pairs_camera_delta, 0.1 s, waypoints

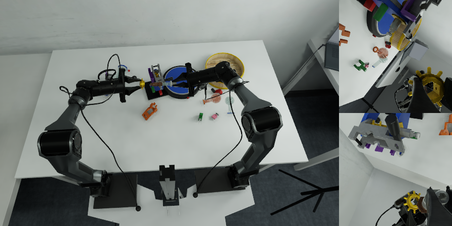R 27 -131 868, -83 12 55, 8 99 -9, 14. L -139 -128 857, 81 -20 55, 8 -90 -43, 27. Camera 924, -1 -46 -89

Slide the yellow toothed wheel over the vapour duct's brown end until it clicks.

R: position x=+0 y=-1 z=-1 rotation rx=-0.2 ry=-0.6 rz=-0.1 grip=-14 | L: position x=+13 y=+5 z=-6 rotation rx=-1.5 ry=+2.4 rz=-1.6 grip=-12
